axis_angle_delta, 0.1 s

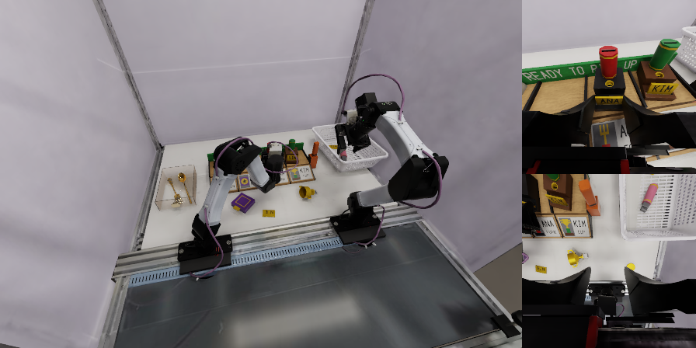R 210 -317 229, 56 0 -83, 1 -100 0, 70. L 377 -34 84, 98 -16 -7, -16 -99 -1, 53. Camera -432 176 756, 72 -14 -68, -19 -98 0

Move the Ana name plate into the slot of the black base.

right position: 0.0 0.0 0.0; gripper: 7.0
left gripper: 1.8
